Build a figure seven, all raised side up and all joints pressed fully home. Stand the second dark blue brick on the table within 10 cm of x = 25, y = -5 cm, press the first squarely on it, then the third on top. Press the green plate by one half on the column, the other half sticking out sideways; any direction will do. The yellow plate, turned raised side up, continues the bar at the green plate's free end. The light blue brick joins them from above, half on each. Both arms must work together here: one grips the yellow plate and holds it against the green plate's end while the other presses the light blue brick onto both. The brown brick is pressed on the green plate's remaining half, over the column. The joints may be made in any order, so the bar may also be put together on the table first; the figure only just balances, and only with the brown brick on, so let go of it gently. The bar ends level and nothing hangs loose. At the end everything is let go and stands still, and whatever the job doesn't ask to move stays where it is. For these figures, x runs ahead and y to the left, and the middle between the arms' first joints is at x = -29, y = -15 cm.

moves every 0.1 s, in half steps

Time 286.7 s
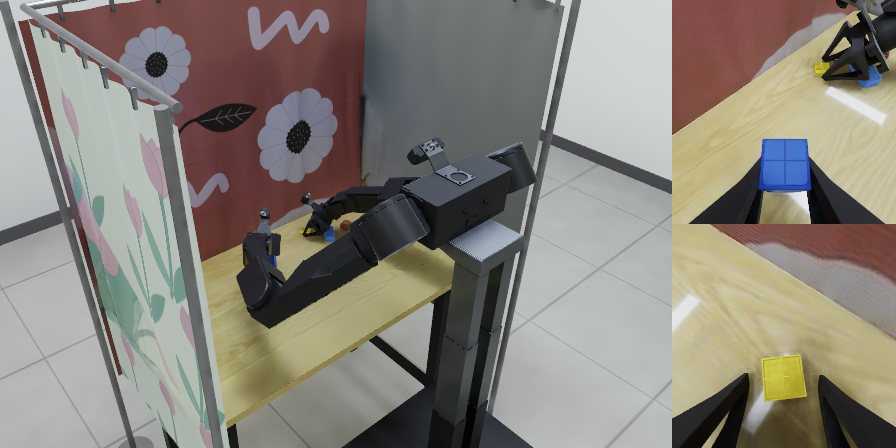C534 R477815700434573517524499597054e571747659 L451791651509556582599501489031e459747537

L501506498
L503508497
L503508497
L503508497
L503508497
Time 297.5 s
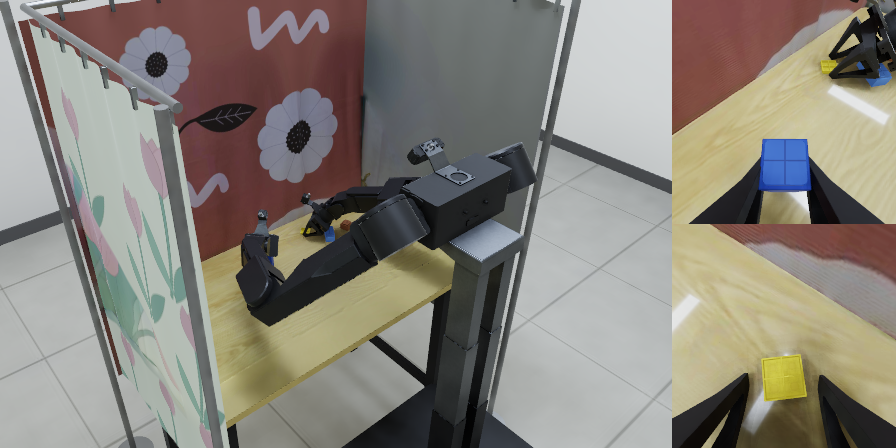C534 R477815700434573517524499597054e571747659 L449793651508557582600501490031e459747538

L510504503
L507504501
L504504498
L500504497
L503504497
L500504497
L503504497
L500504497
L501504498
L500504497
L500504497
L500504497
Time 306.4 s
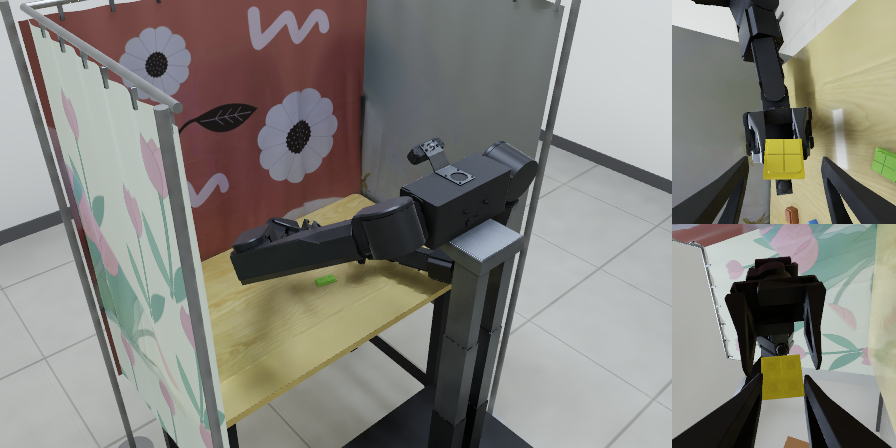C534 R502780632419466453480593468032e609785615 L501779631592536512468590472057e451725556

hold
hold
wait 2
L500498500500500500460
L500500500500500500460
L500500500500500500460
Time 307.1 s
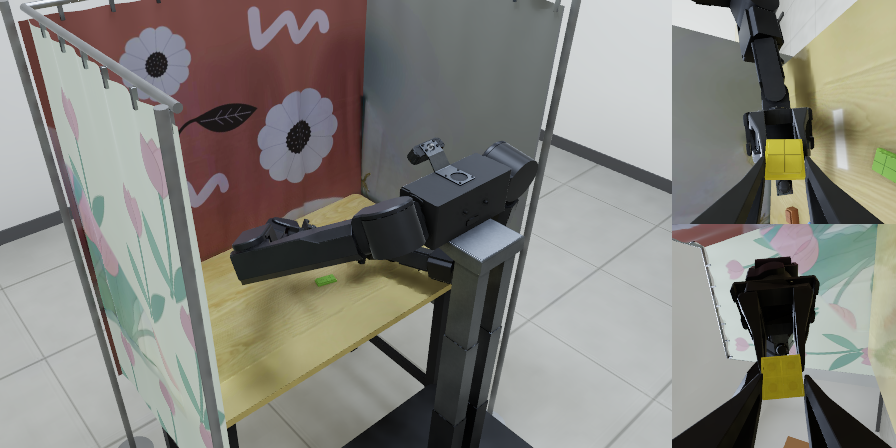C534 R502780632419466453479593468032e609785615 L501779631592536512468591472030e451725556

L498500499500500500471
L497500500500500500471
L500500500500500500471
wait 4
R500500500500500500534
R500500500500500500534
R500500500500500500530
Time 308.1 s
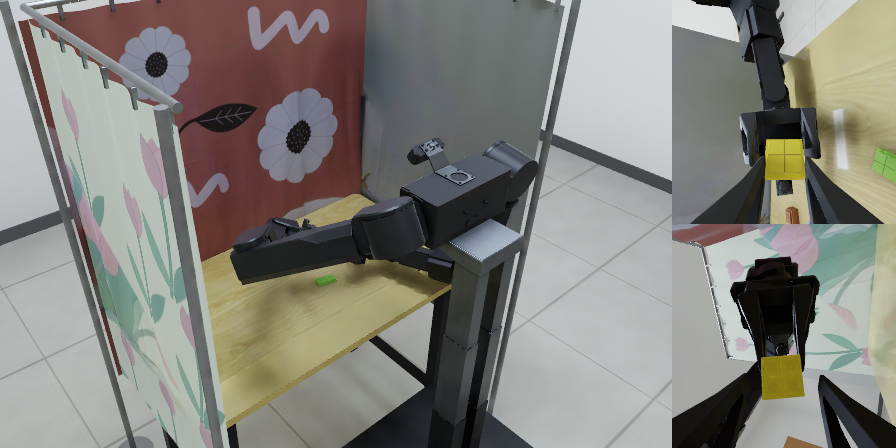C534 R503780632419466453479593468059e609785615 L501779631592536512468591472030e451725556

R500500500500500500510
hold
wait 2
R512504505 L488498498
R524508512 L481496497
R538516524501502498500 L471496497497496500490
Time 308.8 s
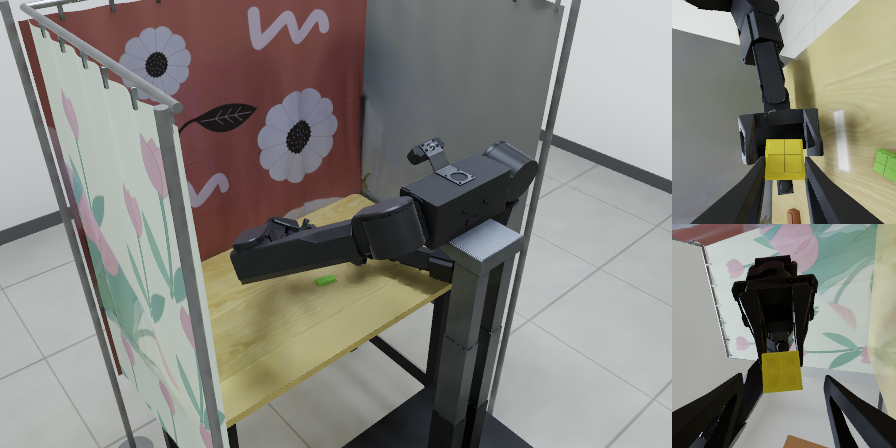C534 R505781633419466452480593468063e610785616 L501779631593536511468591473030e451725556

R547524528 L463498498493494499490
R533522530508508491500 L463508495484488500490
R511518527514514483500 L465518495479480501490
R499508526519516480500 L469526490474478497490
R495504527522518480500 L471532488468478494490e495490496
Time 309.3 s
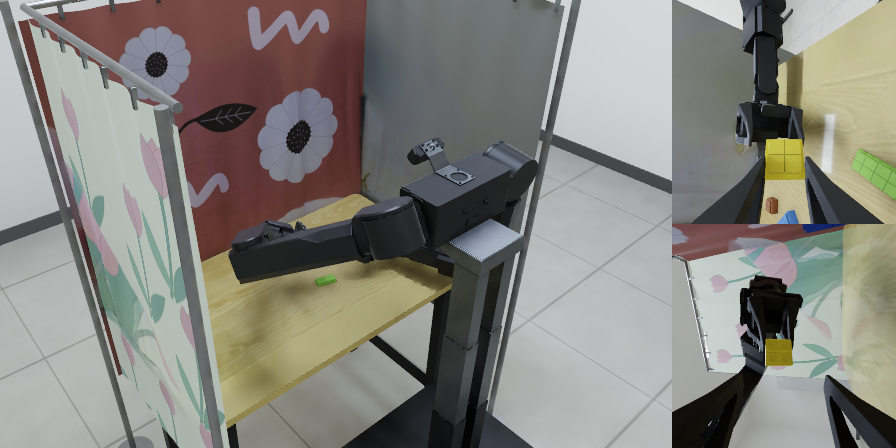C534 R508786640411482459489597480063e617784618 L496780631593534515476586455030e451724555

R496504530525518479500 L471538488467476496490e497490497
R496506530526518478500 L467540486466478500490
R496502530525518479500 L468530489469476497490
R493500528525518479500 L465530489469476497490
R491500526525518479500 L465532486467476496490
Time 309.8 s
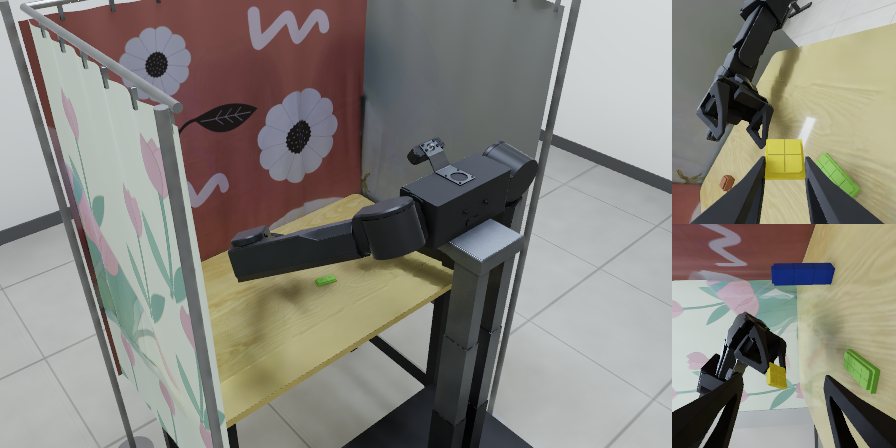C534 R507790649404511476511599502063e620783621 L492788629591535522490569428030e451723556

R491498526525516479500 L465536486467474496490
R491496529525516479500 L467538486469476497490
R489494532528516479500 L469540484467476496490
R486490533527516481492 L472540484464476496490
R486492530525516479492 L474542484465476495490
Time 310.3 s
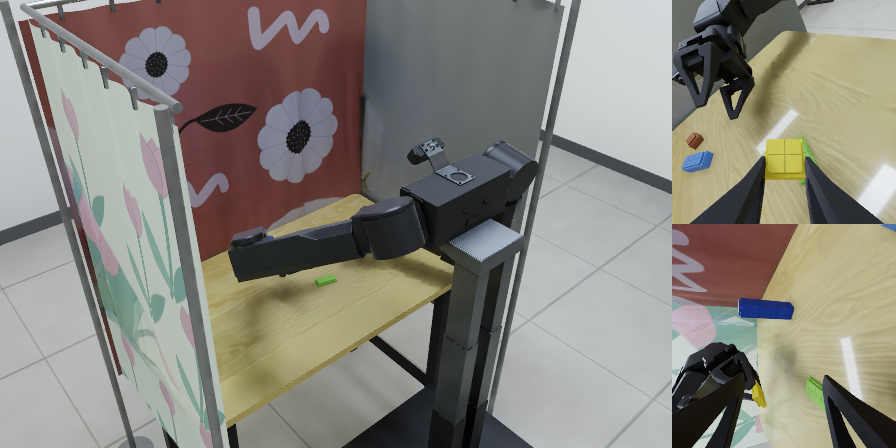C534 R505793658407536497535592519058e619782625 L486794628587539529509546412030e451723556

R486494530525518479495 L479542485468476494490
R484494528527518481500 L480546486465476495490
R481494526524516481500 L486546486467478493490
R478494523522516480500 L488544490468478494490
R478492526525516479500 L491542490467478493490
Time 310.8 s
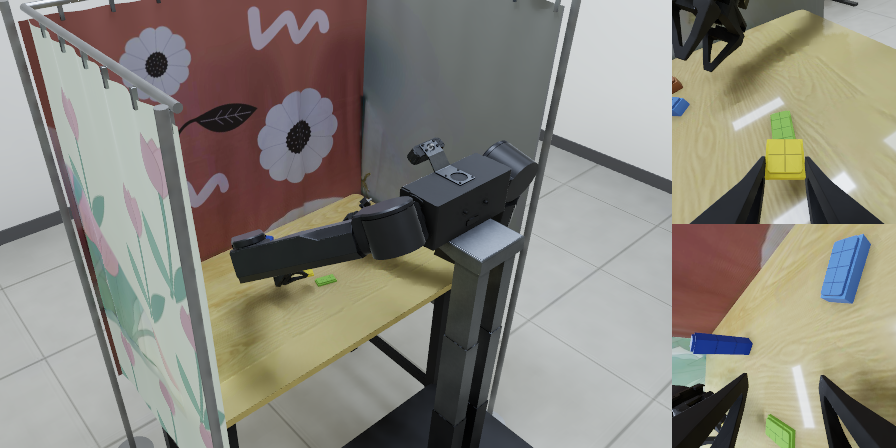C534 R506796669421555525561574530056e614780630 L480801625583545534529518406030e452725557

R472492518523514482500 L491544490467480493490
R470496514523514482500 L495542496475482495490
R470500517522516480500 L500540500483486496490
R473508517521516478500 L510536501488492495490
R472508518521516478500 L515538504493494496490
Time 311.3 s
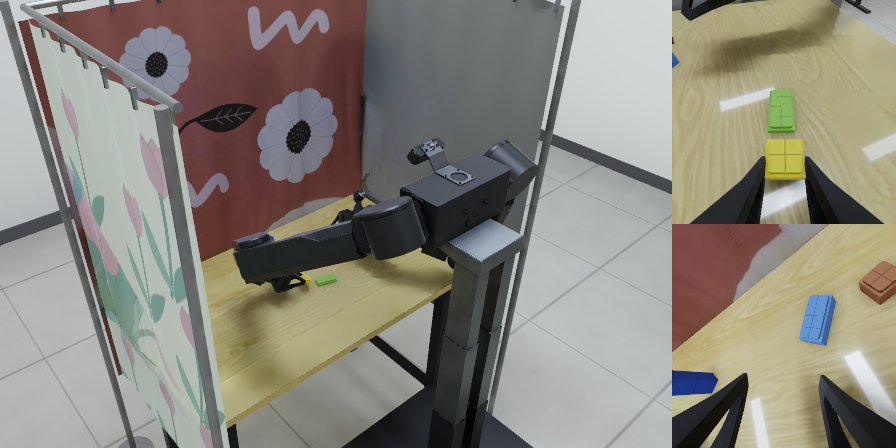C534 R504796677439560551579552532056e603778634 L479808626580549535539502408030e454728561

R472510518519516477500 L522534505
R473512519519518477500 L522532502
R473510519522518477500 L516526500
R473514517520516475500 L511522499
R473514519520516475500 L509518495
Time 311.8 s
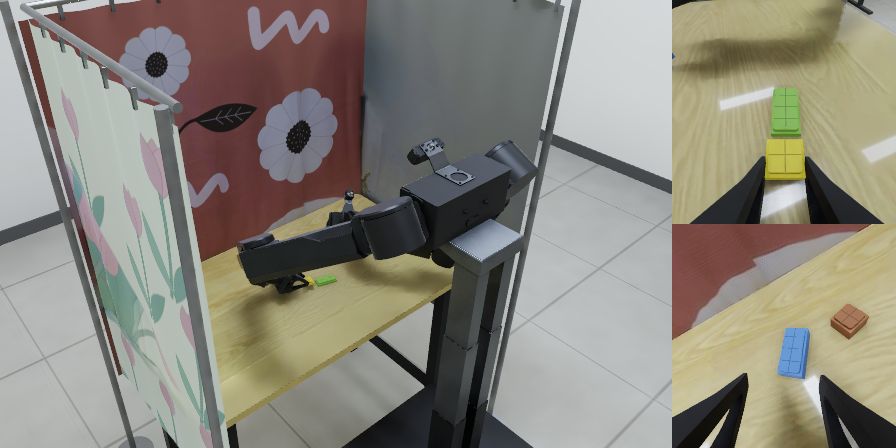C534 R502798684461559571592530526056e590775637 L481811628580549536540501408030e456730564

R476514522520518475500 L509516492
R478514520519518474500 L510516491
R476516519520518473500 L509514492
R479516516516514477500 L509514492
R481522510511512481500 L508512494
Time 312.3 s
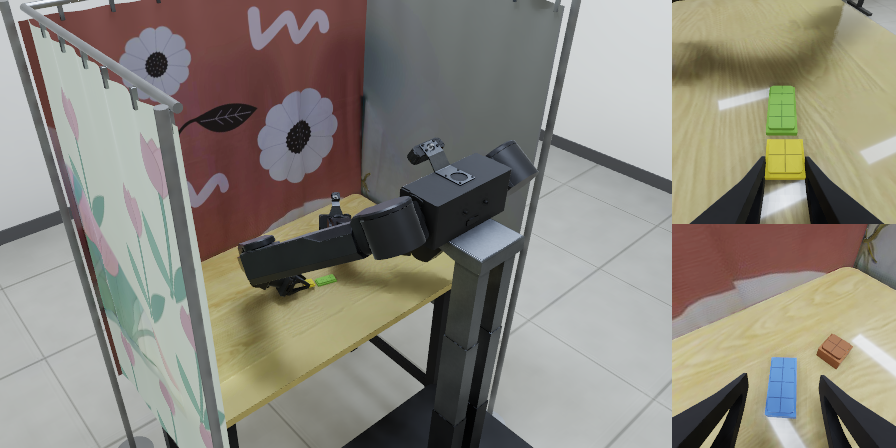C534 R499800693486547587599505513056e573768636 L482813627580548535540500409030e457732564

R489524504507508488500 L504504498
R491528498499504494500
R492524494
R491520492
R488514490497500500500
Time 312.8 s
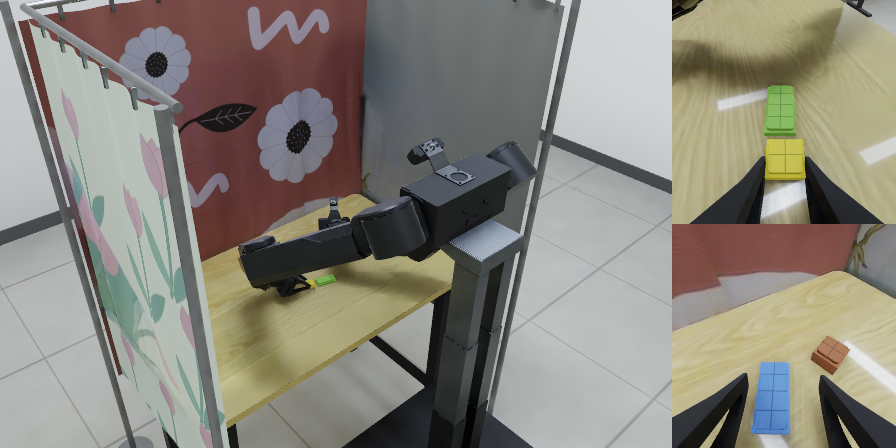C534 R500805696491544589600500510056e569767634 L482813627580548535540500409030e457732564

R485514487
R485516487e483490502
R485512490e485488506
R487496497
R491496498
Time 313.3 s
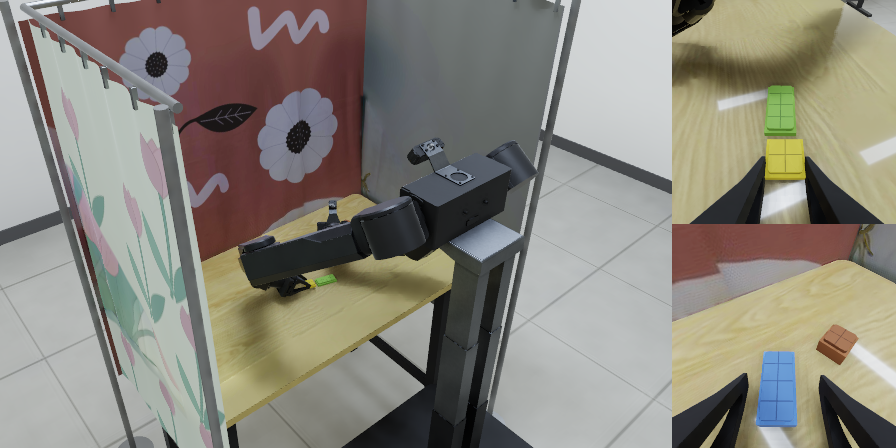C534 R499808694491546588600501509056e568766634 L482813627580548535540500409030e457732564

R491498495
R491498495
R491498495
R491498495
R494498498
R493498496
R494498495
R494498495
R494500495
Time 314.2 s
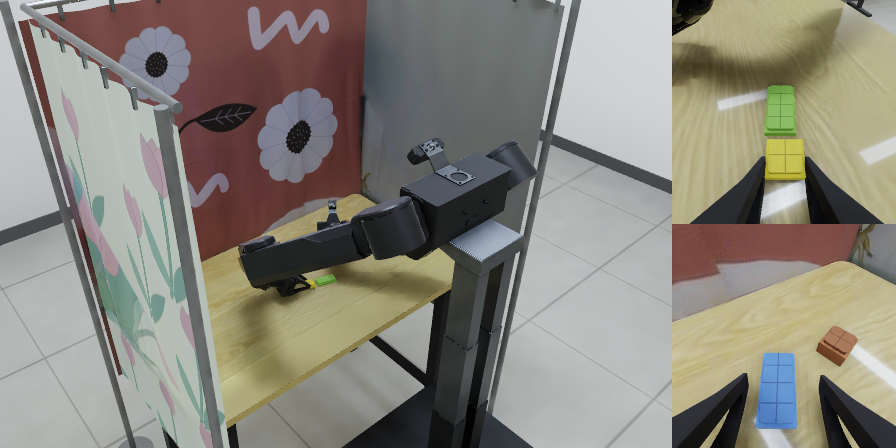C534 R499808695492546589600500509056e568766635 L482813627580548535540500409030e457732564

R495500496
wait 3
L502502501
R500502500
R500506503 L505504504
R499510504 L508506506
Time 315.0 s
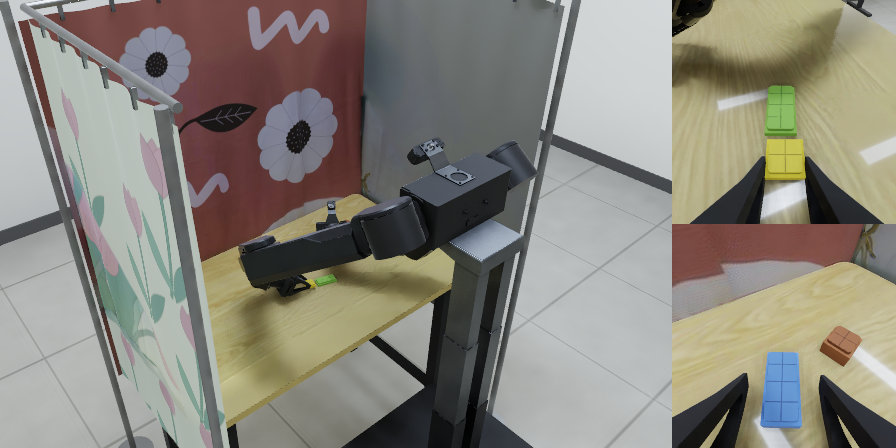C534 R498808695491545589599500510056e567766634 L482813627580548535540500408030e457732564

R499512504 L509506508
R499516504498500499500 L509506508
R501518506e495490512 L503506505
R502518504e495490512 L502506504499500502490
R504508511505498497500 L503506503
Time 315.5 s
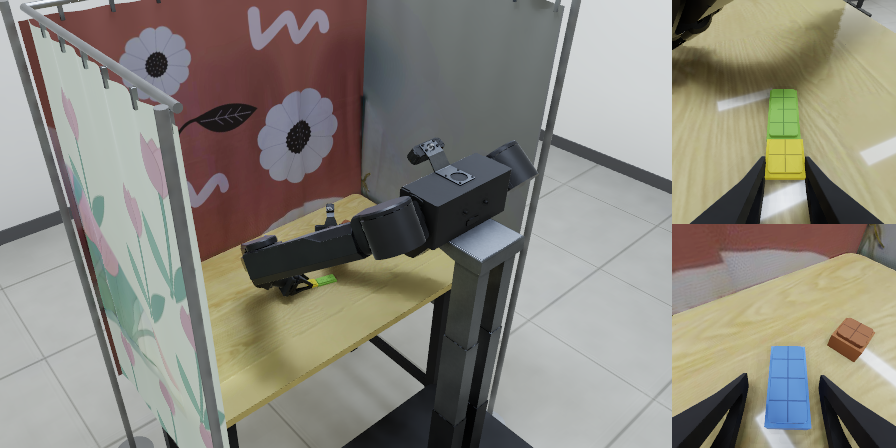C534 R496811695490546588599501511056e565764635 L484814628580548535540500408030e458733565

R507512511 L503504500
R508514506
R506514502
R503508500
R501506498
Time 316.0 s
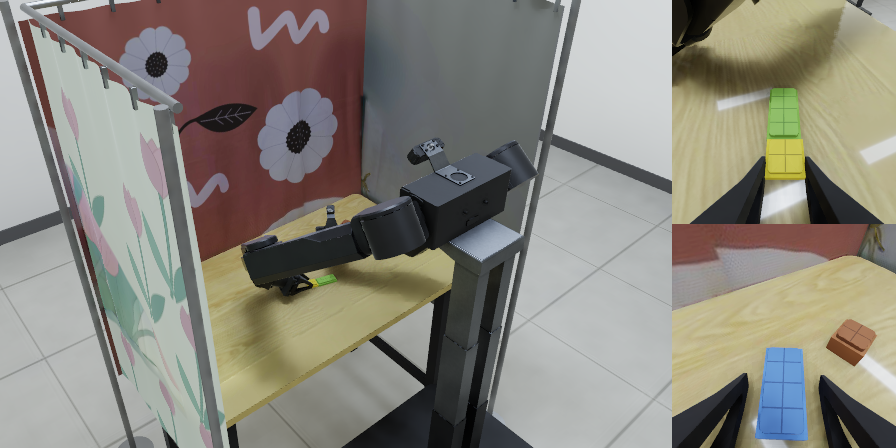C534 R497813696490544589599499511056e565764635 L484814628580548535540500408030e458733566

hold
Re501496508
Re501496508
R501494506
R505500507
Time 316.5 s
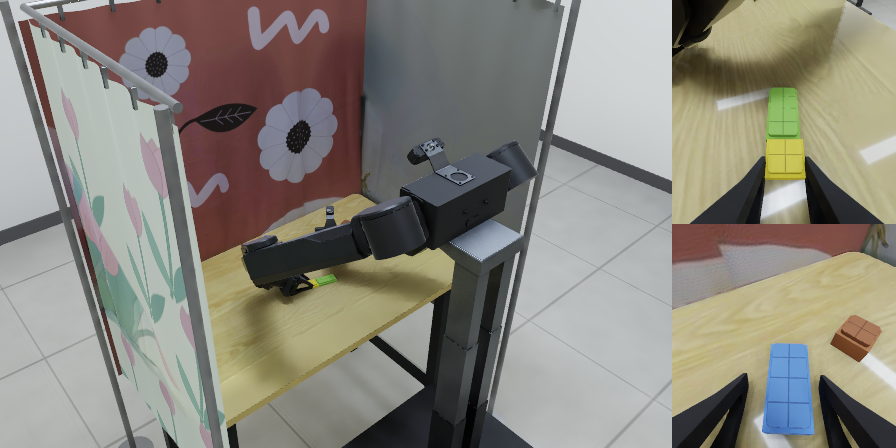C534 R496813696490545589599500512056e564763636 L484814628580548535540500408030e458733565

R505502504
R504502501
hold
hold
hold
hold
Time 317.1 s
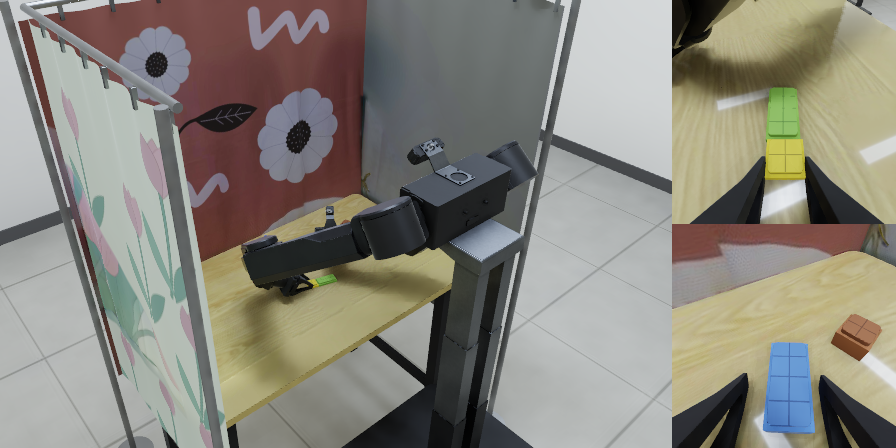C534 R496814695490545589599500511056e564763636 L484814628580549535540500408030e458733565

R500500500500498500460
R500500500500500500460
R503500503500500500460
R503502503500500500470
R503502503500500500470
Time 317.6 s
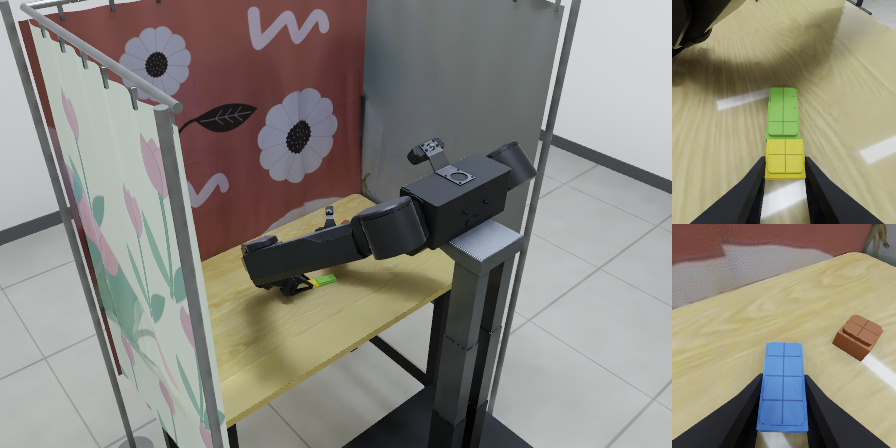C534 R496813695489545589599500512031e564763636 L484814628580549535540500408030e458733565

R504502501500500500470
R503502503
R503502503
R503502503
hold
R502486501
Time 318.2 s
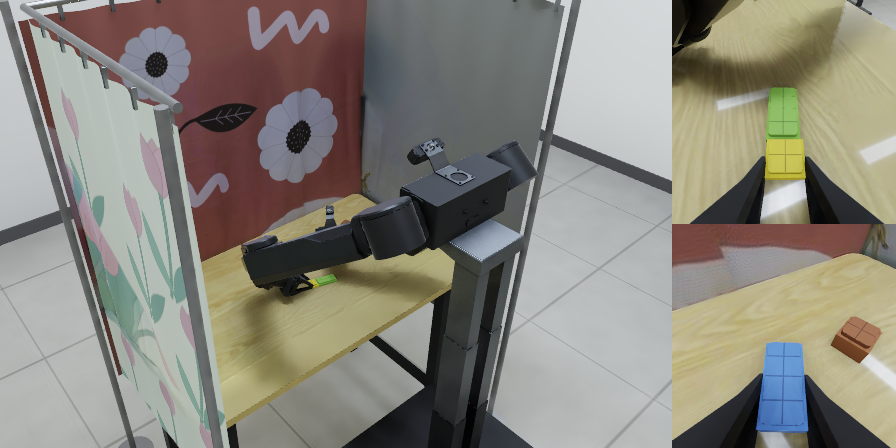C534 R497813695490545589599500512031e565763636 L484814628580549535540500408030e458733565

R500472500
R493454502502500501490
R491454498
R488468498
R489480501503498505490
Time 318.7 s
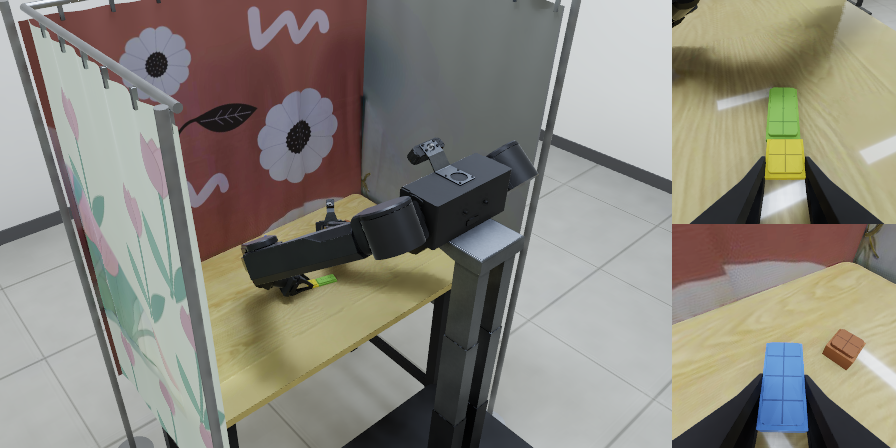C534 R497807695491546588599500511031e566763638 L484814628580549535540500408030e458733565

R494492501
R497494500
R496496499
R497496500
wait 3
R497500500e502500501
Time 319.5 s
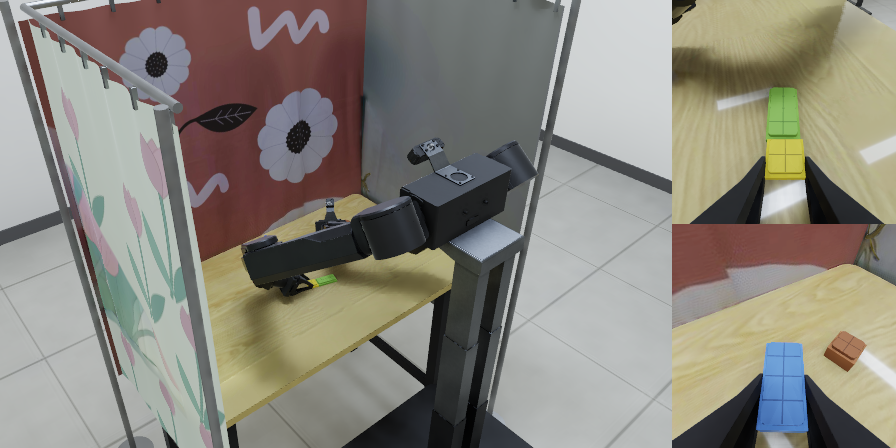C534 R497806695490546588599501511031e566763638 L484814628580549535540500408030e458733565

R493500499499494502490e504502501
R483502499498490506490e509504502
R479500501499486510490e513508503
R474504499498482509490e517510501
R472508493497478510490e523514501
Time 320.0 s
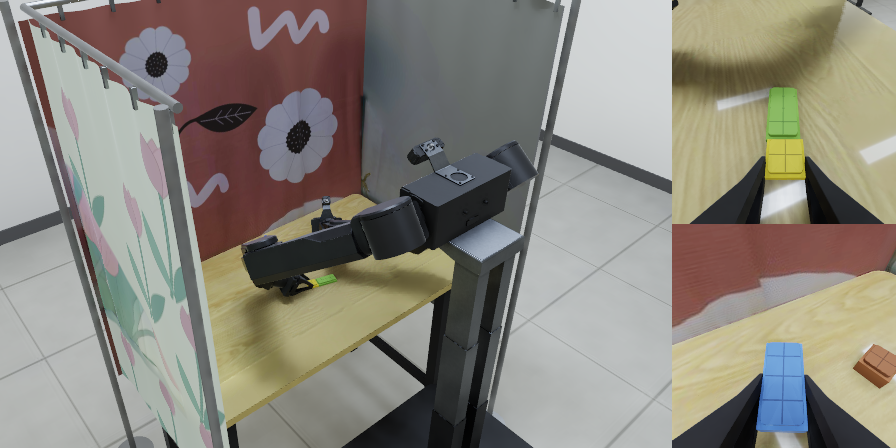C534 R489804695475544586597508524031e568764639 L484814628580549535540500408030e458733565

R469510487495474512490e527516499
R464506483496470515490e531518500
R467500480496468515490e534518500
R465494473497464513490e534518500
R466492466497462513490e537518499
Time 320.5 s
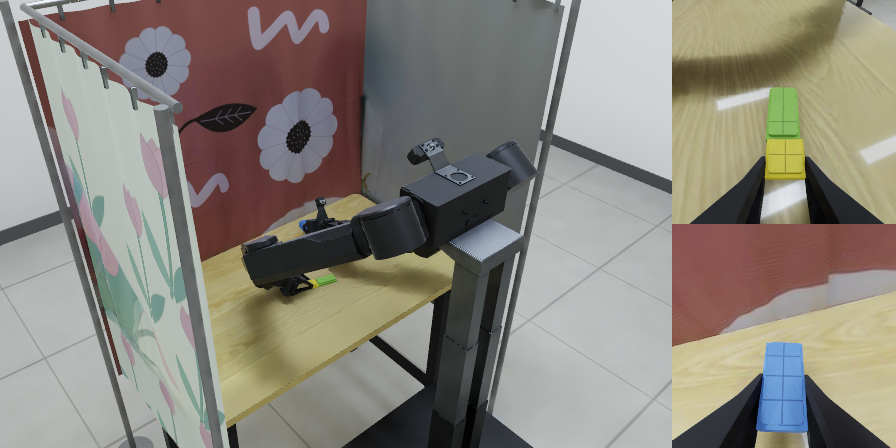C534 R477803690444541571582521553031e576768639 L484814628580549535540500408030e458733565

R468488460500460513490e538518498
R474486453501458511490e541518498
R481486445501456508490e544518497
R489486439502454507490e544518497
R495484434505452507490e544518497
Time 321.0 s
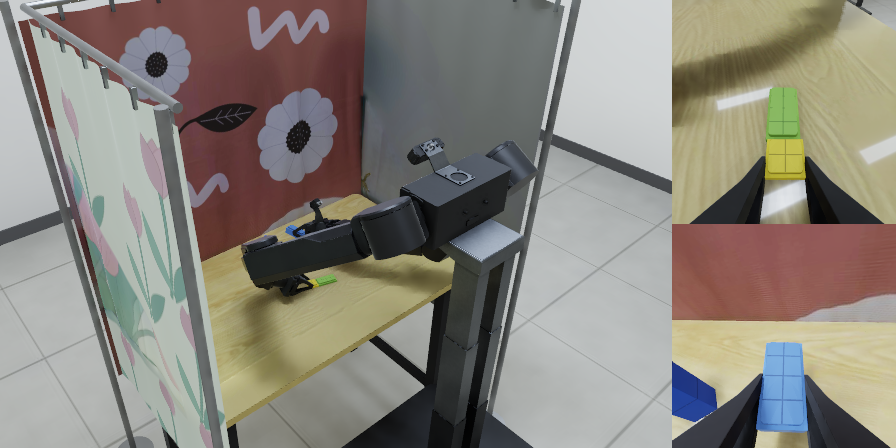C534 R469798675415534541550525583031e585771639 L484814628580549535540500408030e458733565

R505486429507452504490e545516496
R516490428507456501490e545516496
R523492425508456499490e544514495
R529496425510454498490e542512496
R538500430511456496490e542510496
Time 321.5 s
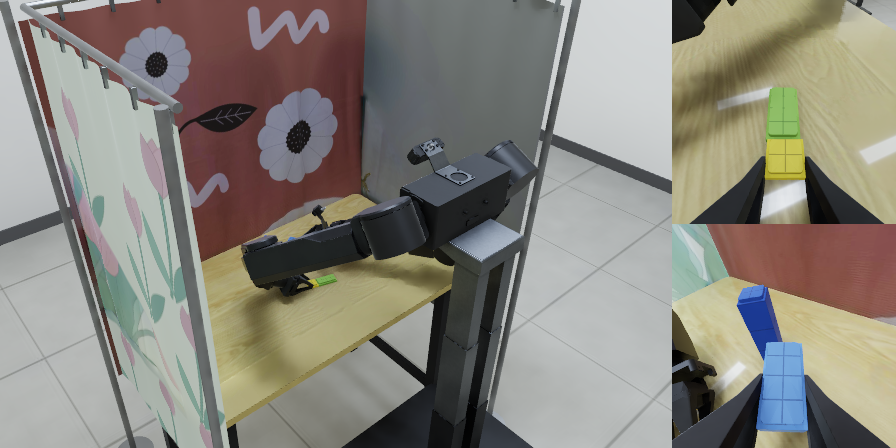C534 R473795654405532503509517598031e594775639 L484814628580549535540500408030e458733565

R545506433512460495490e541510495
R551508436512462495490e541510495
R551512439512464495490e536508494
R549512447512468495490e532506496
R550514456512470492490e529506496
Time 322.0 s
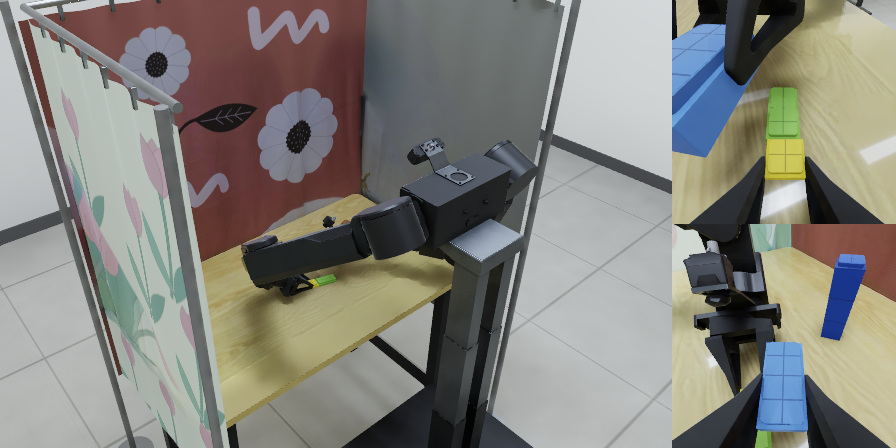C534 R485797638411539475475505597031e603776638 L484814628580549535540500408030e458733565

R548514462511474493490e527504496
R541512469508480494490e524504496
R537512474508484494490e521504497
R525508482505488497490e515502497
R517506488503494497490e510502498
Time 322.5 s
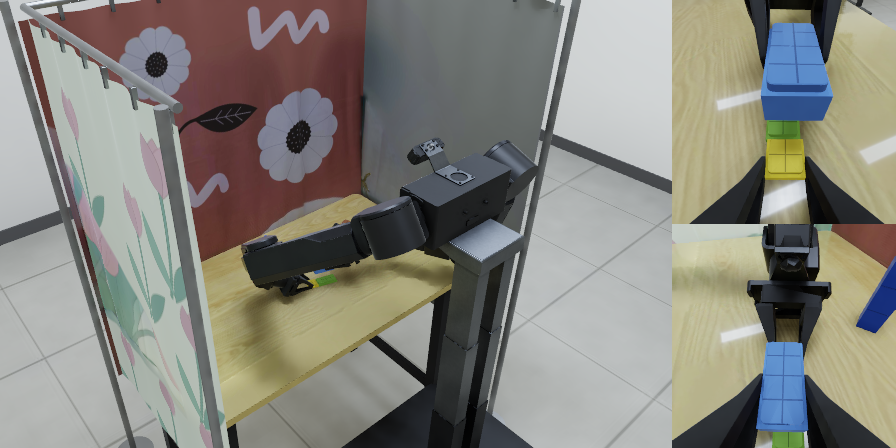C534 R493799631418545464460500591031e607777638 L484814628580549535540500408030e458733565

R510506498e507502498
R507504498
R504506498
R504506498
R504506498
R504506498
